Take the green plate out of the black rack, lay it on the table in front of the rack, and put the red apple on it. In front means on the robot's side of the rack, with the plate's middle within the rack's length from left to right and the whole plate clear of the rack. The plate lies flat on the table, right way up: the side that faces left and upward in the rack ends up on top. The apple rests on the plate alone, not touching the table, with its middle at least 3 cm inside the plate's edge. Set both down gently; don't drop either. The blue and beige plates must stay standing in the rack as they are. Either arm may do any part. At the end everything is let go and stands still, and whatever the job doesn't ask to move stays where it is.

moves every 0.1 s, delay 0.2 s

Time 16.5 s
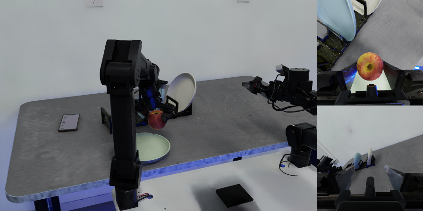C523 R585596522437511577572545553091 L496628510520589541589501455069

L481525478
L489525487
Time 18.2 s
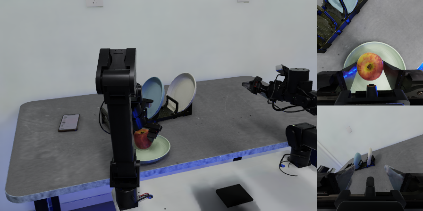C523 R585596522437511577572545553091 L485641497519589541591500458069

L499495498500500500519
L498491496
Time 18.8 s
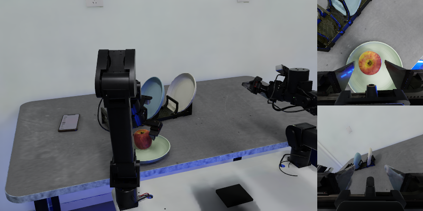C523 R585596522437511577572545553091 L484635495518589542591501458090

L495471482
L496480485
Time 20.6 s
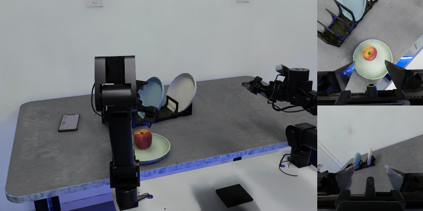C523 R585596522437511577572545553091 L481621488519590541591500458090

hold
hold
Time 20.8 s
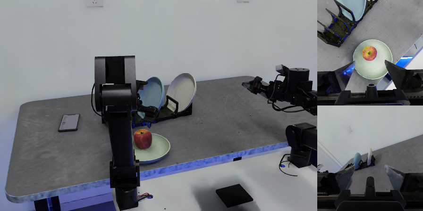C523 R585596522437511577572545553091 L481621488519590541591500458090

hold
hold
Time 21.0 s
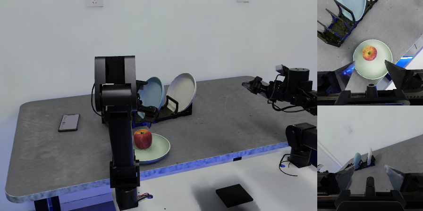C523 R585596522437511577572545553091 L481621488519589541591500458090

done
